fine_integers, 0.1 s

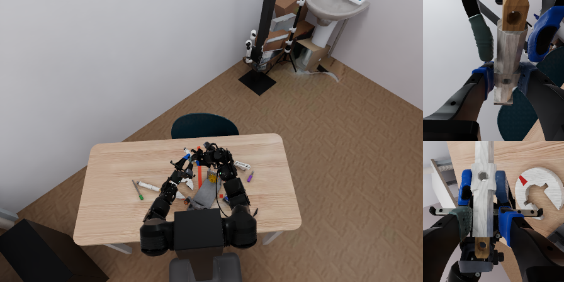R 384 20 216, 15 77 -63, -16 -61 -78, 30. L 415 35 200, 76 -58 29, -16 -61 -77, 24. Camera -162 -38 1334, 50 -3 -86, -8 -100 -1
38434,2037,21582,-22331,2566,-783,2956,41511,3460,19987,-12161,12415,-23243,2402

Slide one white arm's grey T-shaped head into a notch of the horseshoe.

38145,771,22744,-22316,2577,-764,2962,41865,4157,19143,-12483,12407,-22716,0
